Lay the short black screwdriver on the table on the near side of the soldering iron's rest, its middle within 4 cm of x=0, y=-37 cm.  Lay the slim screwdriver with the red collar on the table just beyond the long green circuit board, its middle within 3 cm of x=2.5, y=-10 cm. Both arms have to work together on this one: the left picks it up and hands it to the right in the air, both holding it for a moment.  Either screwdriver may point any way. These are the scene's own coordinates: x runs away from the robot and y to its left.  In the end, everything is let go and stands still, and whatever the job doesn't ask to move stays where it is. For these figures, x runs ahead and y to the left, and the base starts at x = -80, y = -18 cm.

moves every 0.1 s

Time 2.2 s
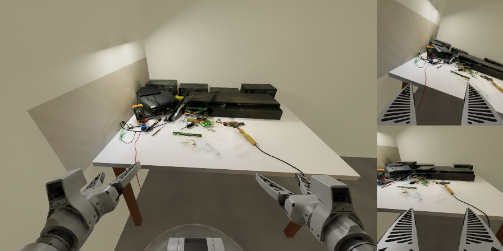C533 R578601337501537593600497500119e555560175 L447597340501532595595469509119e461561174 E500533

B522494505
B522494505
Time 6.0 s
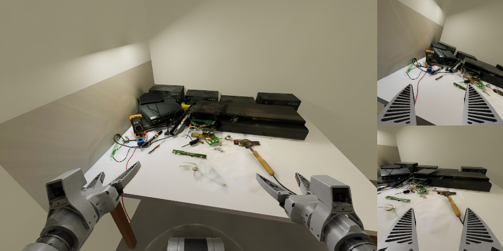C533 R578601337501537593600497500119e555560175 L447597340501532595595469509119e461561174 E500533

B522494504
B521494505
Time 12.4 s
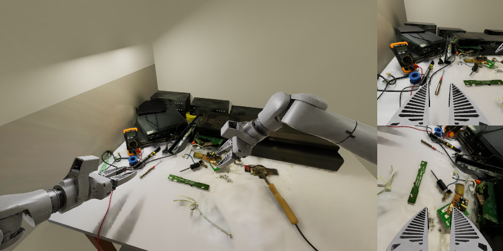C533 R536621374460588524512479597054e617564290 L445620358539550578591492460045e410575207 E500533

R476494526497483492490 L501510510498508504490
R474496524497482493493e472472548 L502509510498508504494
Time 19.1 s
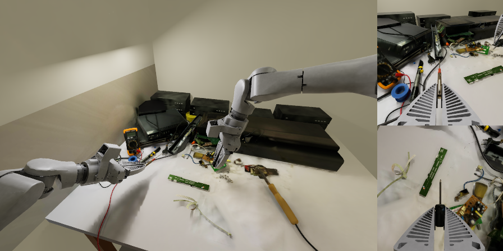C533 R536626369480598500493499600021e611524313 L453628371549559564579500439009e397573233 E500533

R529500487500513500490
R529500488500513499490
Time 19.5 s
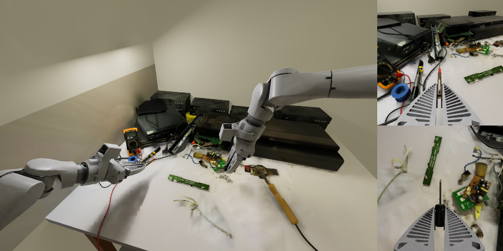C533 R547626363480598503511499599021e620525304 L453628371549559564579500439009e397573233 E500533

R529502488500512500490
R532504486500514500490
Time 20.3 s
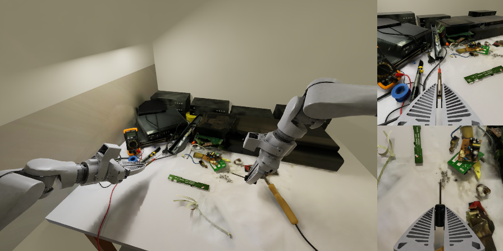C533 R568632354482598510542498591021e632531286 L453628371549559564579500439009e397573233 E500533

R522518488499510499490
R514520491499505499490
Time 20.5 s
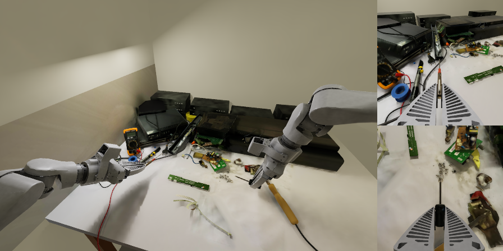C533 R571636352483598511548499588021e633533283 L453628371549559564579500439009e397573233 E500533

R509523494
R505519496
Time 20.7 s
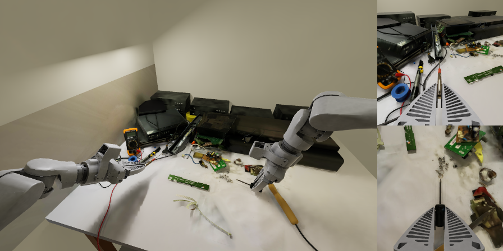C533 R573640351483598511548499588021e633534282 L453628371549559564579500439009e397573233 E500533

R502511499
R501505500500500500524
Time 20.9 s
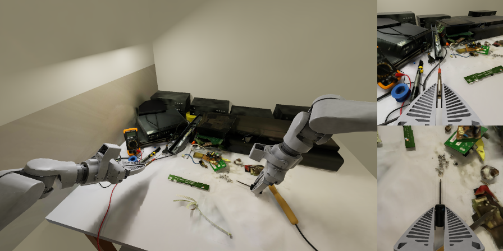C533 R573641351483598510548499588022e633535282 L453628371549559564579500439009e397573233 E500533

R500502500500500500524
R499499500500500500521
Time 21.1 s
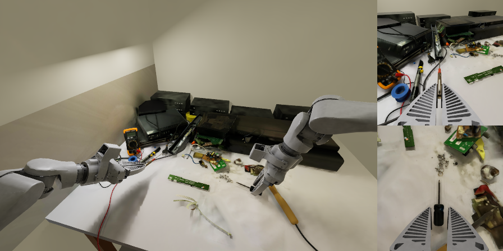C533 R573641351483598511548499588041e633535282 L453628371549559564579500439009e397573233 E500533

R499498500e500492501
R497483500e501488502 L512497498500507500492
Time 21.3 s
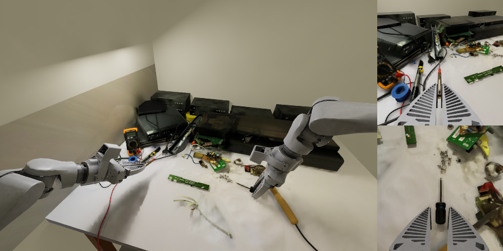C533 R573641350483598509548500588042e634534282 L454628371550559563578500438009e396572234 E500533

R494464509 L524493496500514500492
R497474503 L520494498500511500492
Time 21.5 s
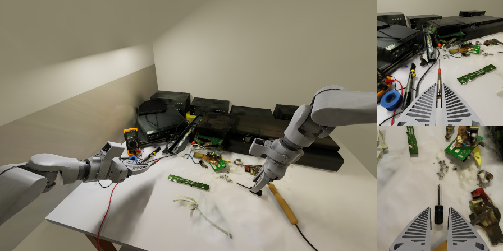C533 R572635352483598511548499588042e634531283 L459627370556559559572500431009e394570237 E500533

R492478502501497502500 L517494500500510500492
R483473502501495505500 L523494496500513499492
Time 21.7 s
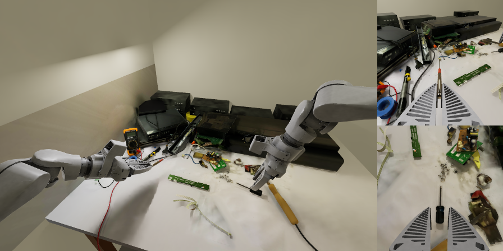C533 R570631351481598510546500589042e634530282 L463626370560559554567499426009e393569241 E500533

R481470506502495506500 L523492498501513500492
R476474508502494507500 L523493498500513500492
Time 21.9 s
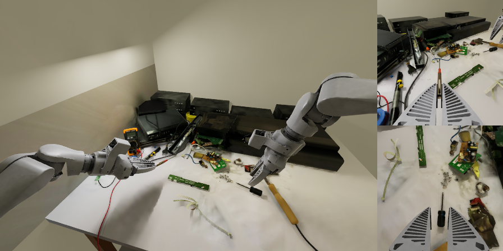C533 R566625352476597510543501590042e634529282 L468625369565559548560499420009e392567245 E500533

R470477508503493508500 L524493498500514500492
R470480509503493507500 L522492499501514500492
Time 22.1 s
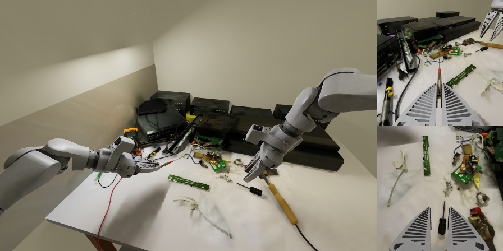C533 R560621353471595511538501592042e634528283 L473624368570559541552498414009e391566250 E500533

R468485508503492507500 L522492500501514500492
R465488509503492508500 L522494500501514501492
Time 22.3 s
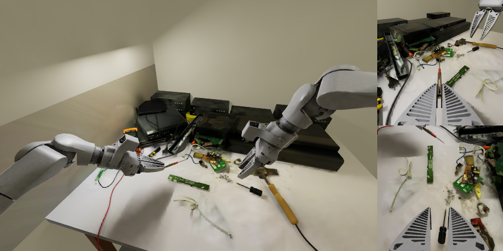C533 R553618355465593511533501594042e633528284 L479624367574559533543498410009e391564256 E500533

R466490507502492508500 L520493502502513501492
R466493506501492507496 L521493501502513501492
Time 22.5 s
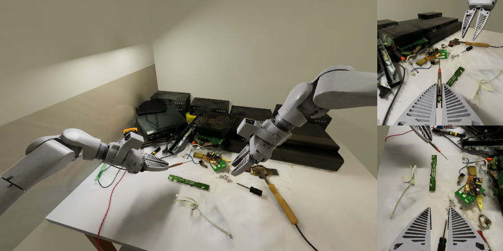C533 R547616357460591510528502596042e633528286 L483623366576559527534499406009e392564262 E500533

R464494507502492507500 L523494500501514500492
R464495507502493507500 L522493501501513500492e503489533
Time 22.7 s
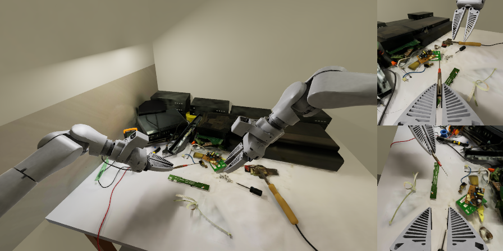C533 R540615358455589510523501597039e631528288 L489623365579559519524498403009e393563268 E500533

R464497505502493508500 L522493503502513500492e504487534
R465499505502492508500 L519493503502513500492
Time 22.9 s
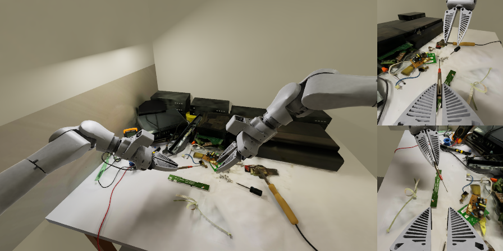C533 R533614360450586509519501598039e630529291 L493622364580559511515498401009e394561274 E500533

R469500504501493507500 L518492503502511500492
R478500503501495504500 L514494503502508500492
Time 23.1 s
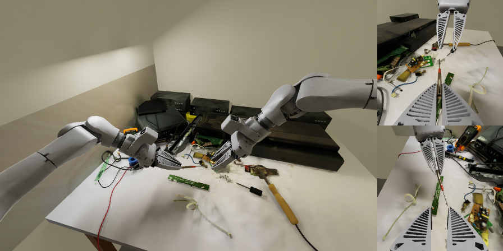C533 R528614361446584508515500599039e629530293 L496621365581559507509499400009e396560279 E500533

R482500502501496503500 L512497500501507500492e503487519
R483500503501496503500 L511500499500506500492e501484518
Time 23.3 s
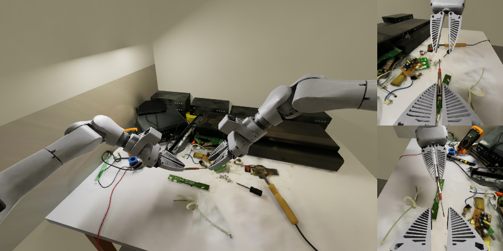C533 R524614361444583507512500599039e628530294 L500622363581558502504498400009e397559283 E500533

R485501503500497503500 L505496505502504501492
R487501501500497503500 L505496504501503500492
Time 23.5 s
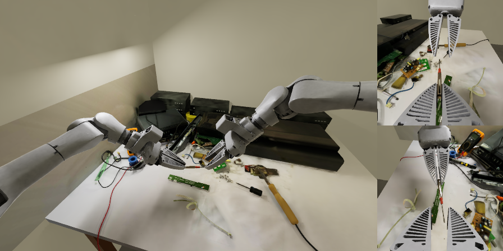C533 R522614362442582506511500599039e627531295 L500620364581559501502500400009e397557285 E500533

R490500500500498502500e497508503 L506499499500504500492
R492500500500498502500 L505501498500504500492e501489510
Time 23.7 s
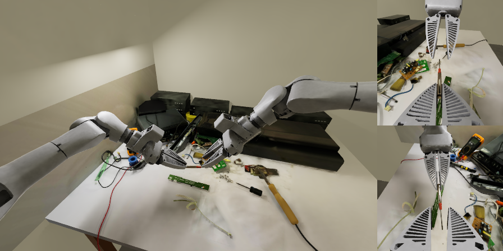C533 R520613363441580506509499600039e626532296 L502621363581558498499499400009e398556287 E500533

R495505498 L504501499e499486510
R494503499500498501500 L500497505502501501492
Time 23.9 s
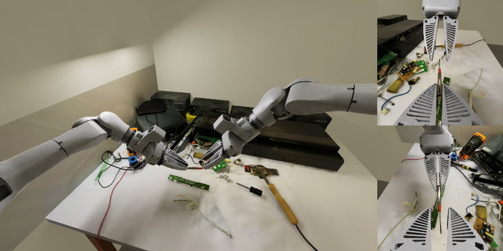C533 R519614362441580505509500600039e626533296 L503621364581558497498499400009e398554289 E500533

R493500500 L502499502501502501492
R493500501501498501500 L504501499500503500492
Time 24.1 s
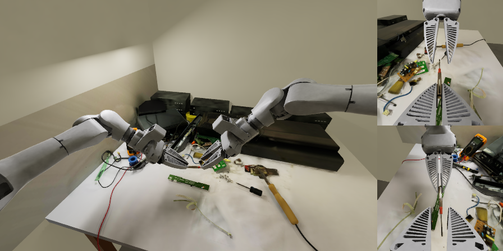C533 R518614362440580505508499600039e625533297 L503620364581559497497500400009e398553290 E500533

R495500501 L503502498e500491507
R497500500 L501502499e498490505
